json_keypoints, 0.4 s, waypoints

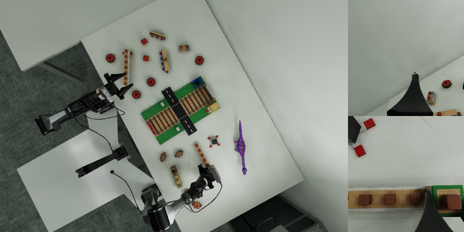R 355 -337 41, 50 1 -87, 0 -100 -1, 31. L 204 286 295, 99 -5 13, 3 -82 -58, 56. Camera 294 -5 1331, 2 4 -100, 88 -47 0
{"right": {"points": [295.9, -338.3, 145.1, 355.2, -311.8, 41.1, 355.5, -362.7, 40.7]}, "left": {"points": [85.0, 291.6, 279.2, 205.2, 254.7, 272.6, 202.5, 316.7, 316.7]}}

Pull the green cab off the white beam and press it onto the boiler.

{"right": {"points": [295.2, -337.7, 155.3, 355.2, -327.1, 51.5, 355.3, -347.1, 51.4]}, "left": {"points": [91.1, 278.1, 307.0, 208.1, 232.5, 313.0, 199.1, 279.4, 371.4]}}
